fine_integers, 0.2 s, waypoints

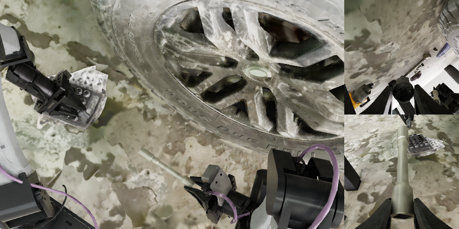R 237 19 227, -5 94 -33, 99 1 -14, 21. L 251 376 191, 14 -72 -68, 76 -36 55, 20. Camera 68 -33 1138, 30 19 -93, 54 -84 0
23713,1866,22655,-14908,-13585,-9031,2128,25140,37594,19141,20824,10420,-2785,2050

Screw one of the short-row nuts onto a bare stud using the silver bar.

22876,7125,23285,-14694,-13291,-8336,0,22966,31160,24938,17893,6696,-1339,0
